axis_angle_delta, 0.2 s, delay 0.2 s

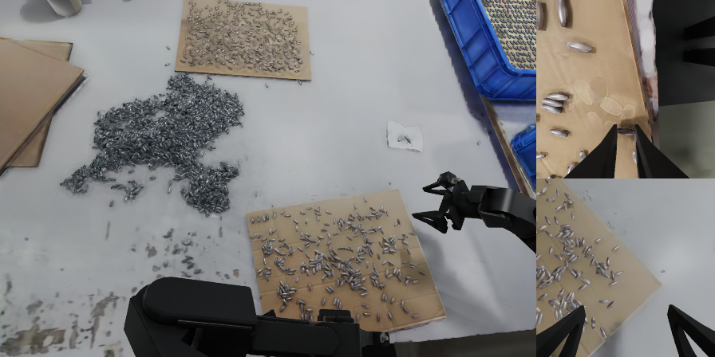R 483 -194 113, 36 50 -79, 82 -57 1, 79. L 204 69 28, 0 -11 -99, -99 12 -1, 17. Camera 259 284 820, 39 -12 -91, -8 -99 10

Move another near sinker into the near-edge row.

right position: 0.0 0.0 0.0; rotation: -0.70 -0.65 -0.29 0.1; gripper: 8.0
left position: -0.3 0.3 -0.4; rotation: 0.63 0.75 -0.17 0.5; gripper: 0.3
